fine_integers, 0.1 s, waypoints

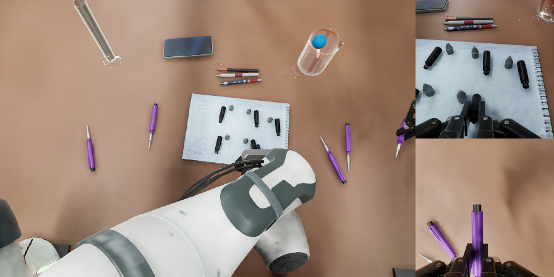R 391 -418 90, -13 28 -95, -54 -83 -17, 14. L 338 -32 36, 77 5 -64, 6 -100 0, 13. Camera 111 90 748, 33 2 -94, 6 -100 0
39111,-41811,8998,-27764,7886,3043,1352,33842,-3174,3587,-28166,-863,-13216,1316

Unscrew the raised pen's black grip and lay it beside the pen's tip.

39725,-46036,7196,-28906,7236,1953,2,33541,-3221,2404,-28224,-827,-13099,272
